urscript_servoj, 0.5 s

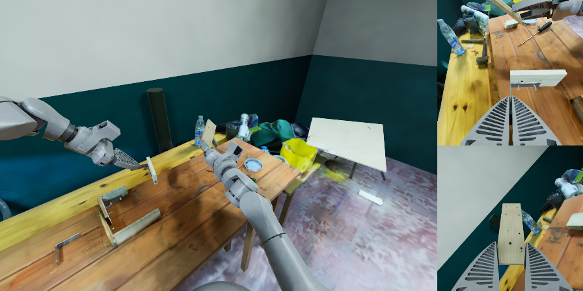R joints -67 8 -20 -95 43 -14 -12, 564 72 152, 92 36 -15, 14 -66 -74, 56. L joints 0 83 79 -89 -40 19 -56, 446 352 132, 35 -48 -81, -88 -47 -9, 2. Base. Camera -105 27 597, 83 -1 -55, -1 -100 1
servoj([-1.1763, 0.1346, -0.3436, -1.6542, 0.7519, -0.2402, -0.2176]) # right
rq_move(136) # right
servoj([0.0061, 1.4405, 1.3763, -1.5575, -0.7036, 0.3272, -0.9852]) # left
rq_move(251) # left
set_base([0.000, 0.000, 0.0000])

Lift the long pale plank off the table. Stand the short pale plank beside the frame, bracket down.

rq_move(223) # right
servoj([0.0331, 1.4698, 1.3782, -1.5330, -0.8224, 0.3361, -0.9740]) # left
rq_move(255) # left
set_base([0.000, 0.000, 0.0007])
